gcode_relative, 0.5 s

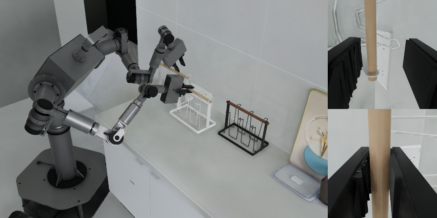R 515 200 202, 57 76 -31, -16 -27 -95, 14. L 403 371 230, 18 44 -88, 43 77 47, 38. Camera 956 -1411 1213, -28 78 -56, 94 34 0

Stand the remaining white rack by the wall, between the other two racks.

T1 G91 G1 X14.0 Y21.8 Z-2.9 A0.0 B0.0 C0.0 S0.0
T2 G91 G1 X0.0 Y0.0 Z0.0 A0.0 B0.0 C0.0 S37.5
